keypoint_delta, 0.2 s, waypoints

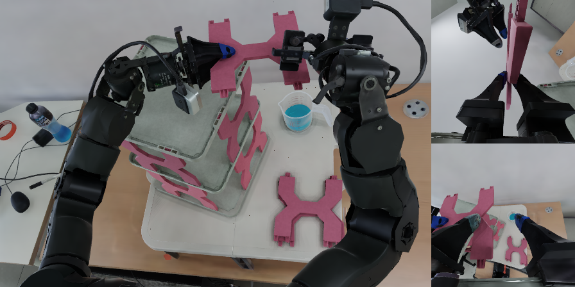R 46 514 458, -18 53 83, 95 31 0, 66. L -93 515 463, 97 13 21, -12 99 -6, 8. Camera 993, -20 86 48, 97 23 0

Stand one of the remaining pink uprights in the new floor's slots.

R501500499499499502507502500 L473505498500477516493493520
